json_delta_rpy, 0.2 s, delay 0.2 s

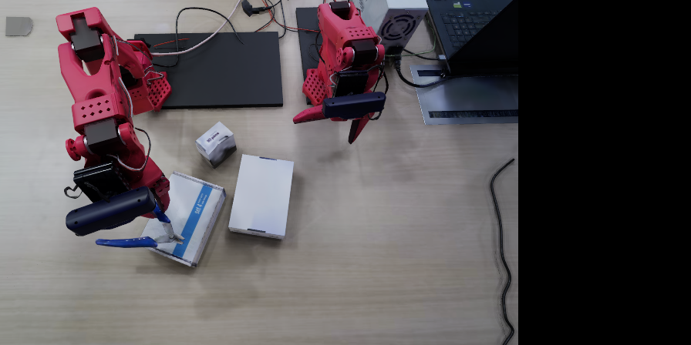R 243 -110 86, 27 6 -96, 61 -78 12, 12. L 113 194 37, 43 6 -90, -16 99 -1, 115. Camera 347 28 511, -34 2 -94, 3 100 1

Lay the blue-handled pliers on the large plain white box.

{"right": {"position": {"x": -5.2, "y": 25.4, "z": 0.0}, "rotation": {"roll": 0.0, "pitch": -0.1, "yaw": 6.1}, "grip": 0.00}}
